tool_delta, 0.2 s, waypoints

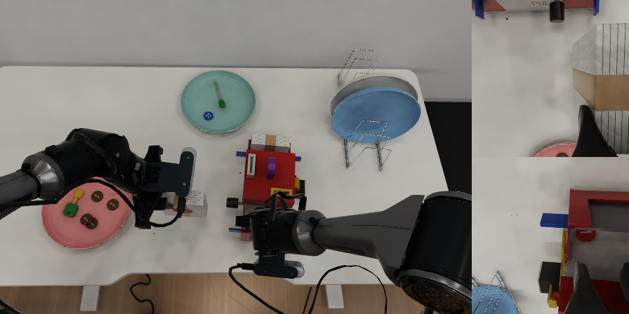R 99 740 222, 16 92 36, -98 13 11, 32. L -114 667 245, 28 96 5, -7 7 -100, 28. Camera 854, 2 90 44, 100 -2 0

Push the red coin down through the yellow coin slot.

R501509503501500501501 L500499500499499500489
